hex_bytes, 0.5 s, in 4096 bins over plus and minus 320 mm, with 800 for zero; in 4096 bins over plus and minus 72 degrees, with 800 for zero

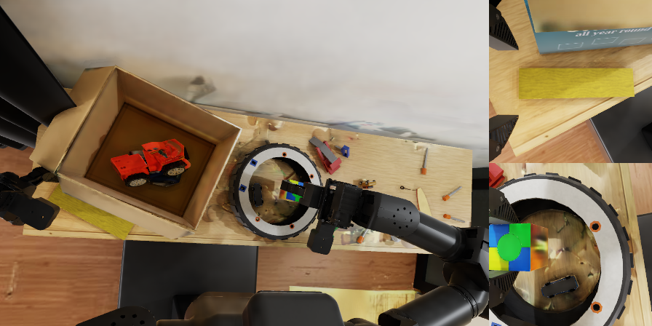R 414 907 1, 4 99 16, -97 0 23, 55. L -226 922 -17, 20 98 0, -50 10 -86, 82. Camera 1019, 28 96 7, 96 -28 0

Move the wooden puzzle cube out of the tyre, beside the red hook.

7956F263D7ED804776DF38008008008008008003D6
